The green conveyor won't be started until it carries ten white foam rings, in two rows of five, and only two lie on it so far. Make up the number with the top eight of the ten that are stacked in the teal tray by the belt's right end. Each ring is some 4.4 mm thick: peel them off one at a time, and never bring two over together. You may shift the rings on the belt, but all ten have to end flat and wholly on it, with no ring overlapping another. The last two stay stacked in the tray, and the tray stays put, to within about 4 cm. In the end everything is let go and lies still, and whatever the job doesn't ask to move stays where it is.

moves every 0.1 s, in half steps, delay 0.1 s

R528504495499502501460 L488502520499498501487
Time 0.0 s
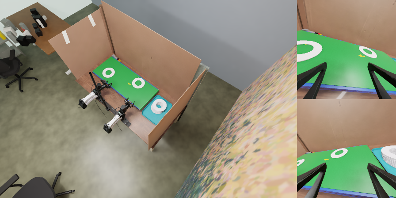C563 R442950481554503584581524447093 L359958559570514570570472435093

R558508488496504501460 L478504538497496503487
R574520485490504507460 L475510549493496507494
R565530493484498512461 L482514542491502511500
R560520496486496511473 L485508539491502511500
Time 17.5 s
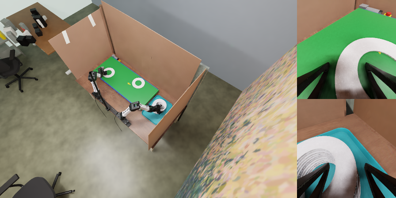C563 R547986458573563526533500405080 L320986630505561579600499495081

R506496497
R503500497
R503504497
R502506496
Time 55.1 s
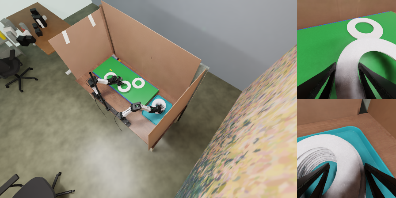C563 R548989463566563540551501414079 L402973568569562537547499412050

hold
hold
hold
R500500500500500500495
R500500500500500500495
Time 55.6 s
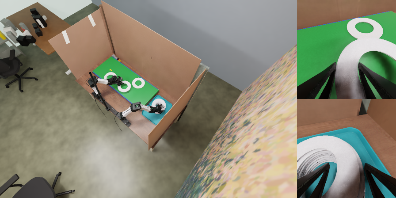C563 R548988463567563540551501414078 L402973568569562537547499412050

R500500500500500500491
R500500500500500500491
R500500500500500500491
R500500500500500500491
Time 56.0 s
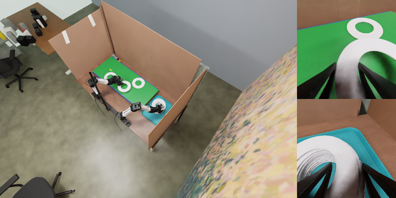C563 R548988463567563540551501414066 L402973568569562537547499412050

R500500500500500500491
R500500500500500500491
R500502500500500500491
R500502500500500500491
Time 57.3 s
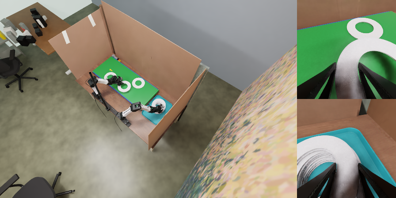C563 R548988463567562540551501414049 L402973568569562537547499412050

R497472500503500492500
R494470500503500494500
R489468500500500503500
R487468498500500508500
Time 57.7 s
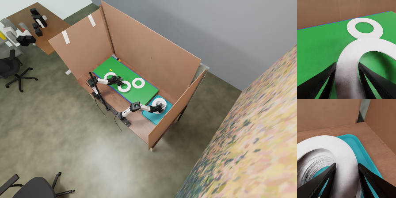C563 R549982463570558541551499414049 L402973568569562537547499412050

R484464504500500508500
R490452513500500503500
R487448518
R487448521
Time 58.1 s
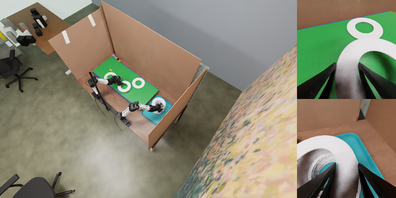C563 R546979463566563540551501414049 L402973568569562537547499412050

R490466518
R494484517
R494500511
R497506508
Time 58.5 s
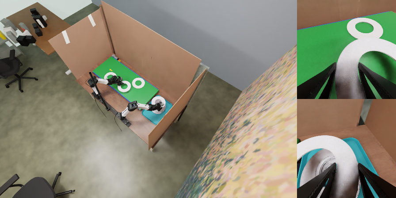C563 R545971464568561541552500415049 L402973568569562537547499412050

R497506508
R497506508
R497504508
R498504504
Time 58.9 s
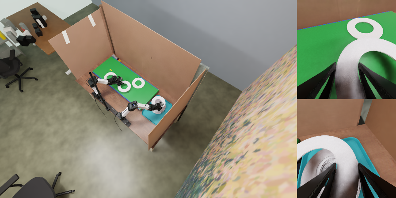C563 R545972465567562541551501414049 L402973568569562537547499412050

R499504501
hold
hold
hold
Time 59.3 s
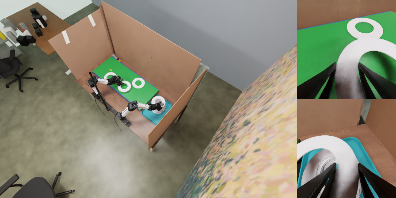C563 R545972465567562541551501414049 L402973568569562537547499412050

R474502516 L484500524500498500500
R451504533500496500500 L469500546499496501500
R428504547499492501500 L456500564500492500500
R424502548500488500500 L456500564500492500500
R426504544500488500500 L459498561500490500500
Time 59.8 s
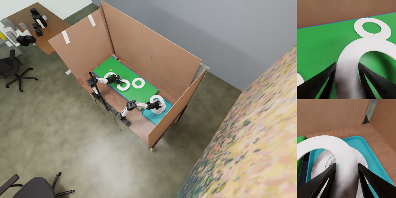C563 R538972471566562542554501416049 L397974576567562540553498415050

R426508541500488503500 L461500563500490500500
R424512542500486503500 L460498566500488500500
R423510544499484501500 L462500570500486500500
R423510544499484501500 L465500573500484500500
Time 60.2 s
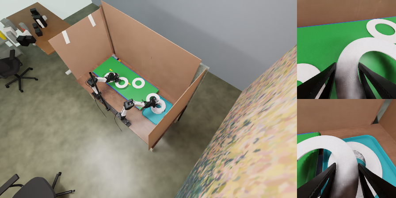C563 R526971479562562548560501420049 L388974586563562546560498420050

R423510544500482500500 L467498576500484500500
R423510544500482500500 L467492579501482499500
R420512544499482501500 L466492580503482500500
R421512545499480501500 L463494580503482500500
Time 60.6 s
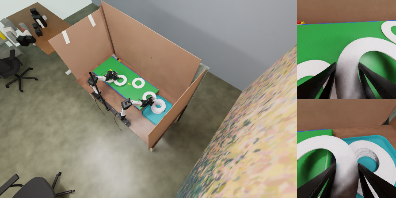C563 R516971486559561552566500425049 L381974595558562552568498427050

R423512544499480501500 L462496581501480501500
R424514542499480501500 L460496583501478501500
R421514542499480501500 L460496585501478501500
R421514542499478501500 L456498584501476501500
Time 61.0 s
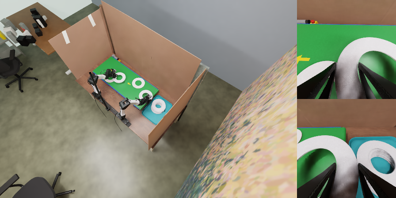C563 R504971495553562558574501432049 L374974606553562558575498434050

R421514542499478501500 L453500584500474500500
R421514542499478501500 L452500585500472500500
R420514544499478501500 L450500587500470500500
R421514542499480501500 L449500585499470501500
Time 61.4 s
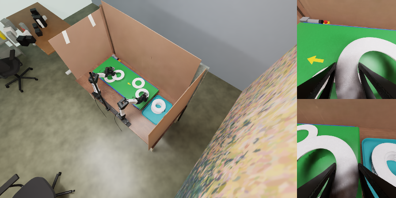C563 R491971504545562565582501443049 L366974619544561565583498445050

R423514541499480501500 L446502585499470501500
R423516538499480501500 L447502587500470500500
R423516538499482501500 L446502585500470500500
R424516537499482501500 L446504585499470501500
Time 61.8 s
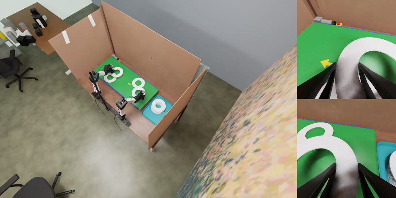C563 R479971513536561570589501454049 L359974630536561570590498456050

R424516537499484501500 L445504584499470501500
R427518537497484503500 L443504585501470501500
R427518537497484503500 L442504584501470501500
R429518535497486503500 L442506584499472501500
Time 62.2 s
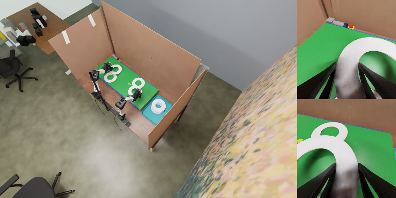C563 R466970521528561574593500464049 L351974642526561575595498468050

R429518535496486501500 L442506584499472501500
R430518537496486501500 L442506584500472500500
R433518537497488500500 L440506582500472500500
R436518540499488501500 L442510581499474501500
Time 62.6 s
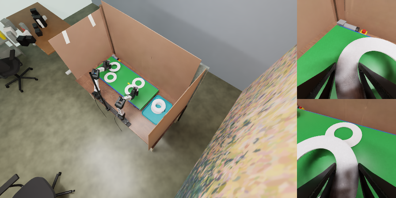C563 R454971529520561576597500474049 L344974654517562577598498480050

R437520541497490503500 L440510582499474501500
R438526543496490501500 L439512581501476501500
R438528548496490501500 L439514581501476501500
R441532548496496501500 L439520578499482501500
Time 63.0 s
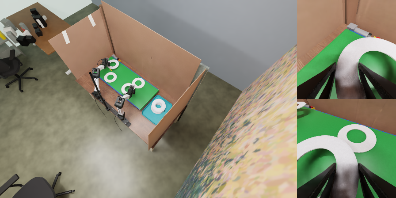C563 R441971536514561578598500482049 L336974665509562578599499490050

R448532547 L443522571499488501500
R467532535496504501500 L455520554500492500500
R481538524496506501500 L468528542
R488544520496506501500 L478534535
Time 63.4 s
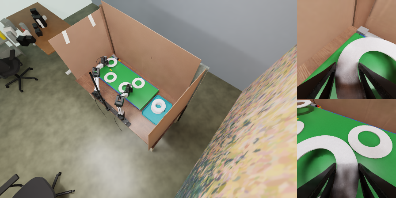C563 R432972542511561579599500486049 L329975674504562578600499496050

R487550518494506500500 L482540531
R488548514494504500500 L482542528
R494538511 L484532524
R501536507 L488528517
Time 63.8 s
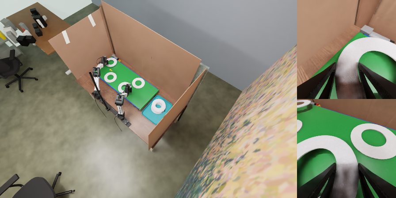C563 R428976545512561578599500485049 L326980678503562578600498498050

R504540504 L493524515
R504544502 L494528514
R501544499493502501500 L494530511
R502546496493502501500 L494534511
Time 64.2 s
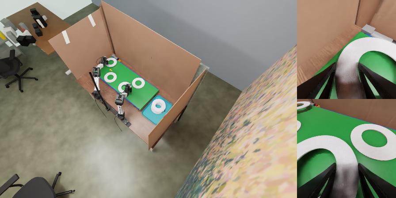C563 R429977546513560579599500484049 L325981679503562579600498498050

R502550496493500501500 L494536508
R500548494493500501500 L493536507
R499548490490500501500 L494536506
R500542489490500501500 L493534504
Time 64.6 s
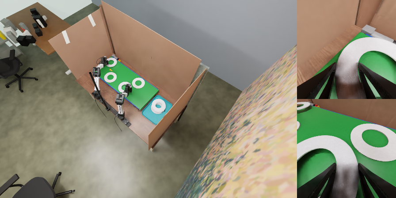C563 R429978547513559580599500483049 L326982679503561579600498498050

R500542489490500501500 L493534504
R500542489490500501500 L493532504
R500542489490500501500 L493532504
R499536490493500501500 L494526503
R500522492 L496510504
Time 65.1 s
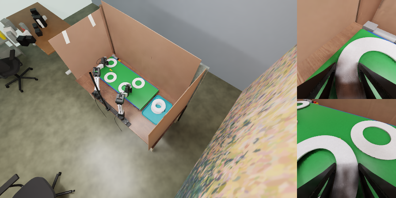C563 R429981547513561578599500483049 L325985679503562578600498497050

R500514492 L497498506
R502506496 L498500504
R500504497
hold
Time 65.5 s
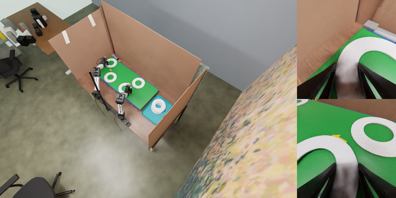C563 R429983546513562577599500483049 L325986680504562578600498497050

hold
R500480500500500500531 L497478500500500503531
R500456500500500500531 L499456499500500500531
R501430501501500499516 L500430503503500500516
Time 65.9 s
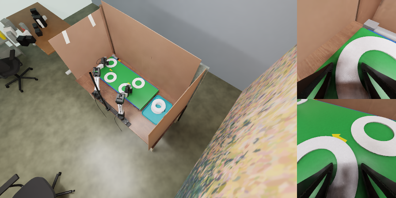C563 R428984545512564576599500484071 L325986680504563577600499496072

R503400511507500499500 L501408504
R527400505514502497500 L501394507510500499500
R551408495518504496500 L503386509513498499500
R567432477516508496500 L501390507513498499500
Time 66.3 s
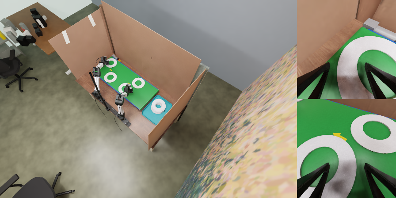C563 R428980542512567573599500483079 L325984679503567574600499496080

R569454462509510497500 L501394507516498499500
R560470453507510499500 L519402482517502498500
R558472453507510499500 L535414455516504499500
R559470455507512499500 L548428432511508497500
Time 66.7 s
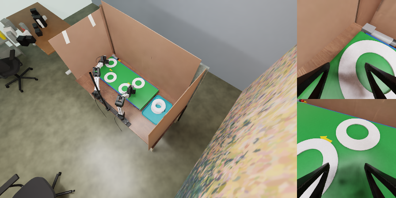C563 R442976536521565573596499473079 L325978678503566575600499496080

R560466459509512497500 L561444422507514499500
R562464457509514497500 L570458417506518497500
R563466456509514497500 L570464417504520499500
R560468456509514497500 L567464417506522497500
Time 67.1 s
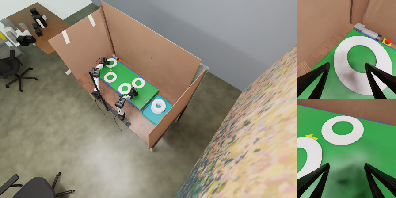C563 R453976527528565570593499463079 L331975668507565576600500491080

R560470456509514497500 L568462418507526496500
R560470456509516497500 L570462414507528496500
R562468457509516497500 L571466412506530497500
R562468457510516496500 L574468412504530496500
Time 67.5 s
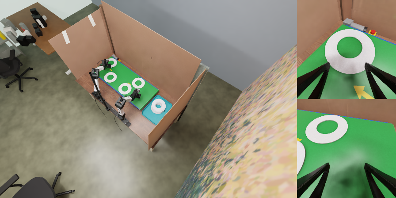C563 R463976520535565567589499454079 L338975657514564575598500482080

R562468457509518495500 L573468414504530496500
R563470456507518496500 L571470412506530494500
R563470456507518496500 L570470411506532494500
R567470455507520496500 L568474409504532496500
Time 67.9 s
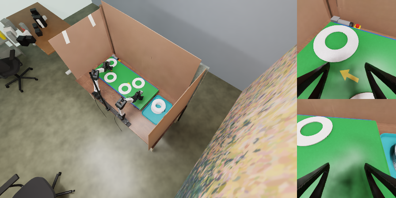C563 R475976511544565562581499442079 L348974644525564573595500468080

R566470456507520496500 L568474409504532496500
R569470459507520496500 L570476408506532494500
R572472459506520494500 L570476408506534494500
R574472462506520494500 L566480407503534494500
